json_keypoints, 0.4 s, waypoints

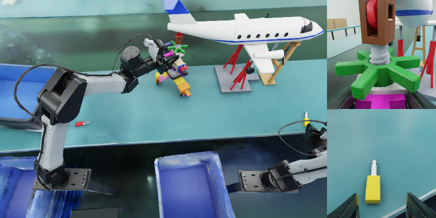R 205 -640 46, 87 -36 -35, -36 -93 6, 49. L 468 -34 210, 49 -87 7, -87 -49 -4, 48. Camera -85 -3 714, 49 1 -87, 1 -100 -1
{"right": {"points": [100.9, -596.8, 87.2, 217.4, -607.6, 43.6, 192.4, -672.1, 47.7]}, "left": {"points": [409.5, 70.7, 202.2, 439.0, -50.3, 208.9, 498.0, -16.8, 211.4]}}

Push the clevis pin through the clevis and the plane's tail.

{"right": {"points": [102.6, -591.7, 75.4, 219.3, -599.8, 31.2, 193.5, -665.3, 31.1]}, "left": {"points": [409.5, 70.7, 202.2, 443.4, -47.8, 209.1, 493.6, -19.2, 211.2]}}
